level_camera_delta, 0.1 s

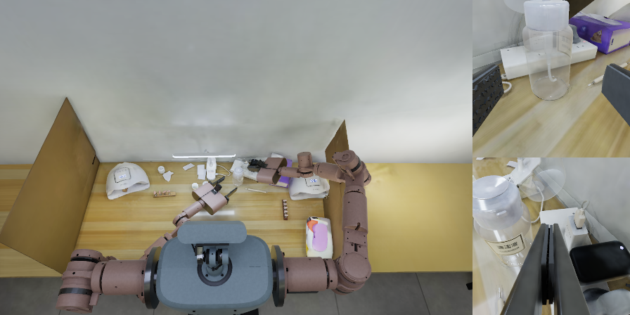R 101 1280 785, -73 55 41, 50 1 87, 0. L -10 1313 706, 68 26 69, 71 0 -70, 82. Camera 1380, 2 83 55, 100 -2 0

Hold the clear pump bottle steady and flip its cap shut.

R500500500 L516504519500500500501
